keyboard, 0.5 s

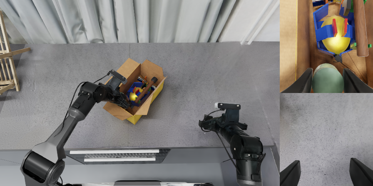R 286 684 255, 0 76 65, 100 4 -5, 63. L -88 738 377, 32 87 37, 77 -1 -64, 36. Camera 864, 0 88 47, 100 0 0

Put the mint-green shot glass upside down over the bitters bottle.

L> d1 f20 x5
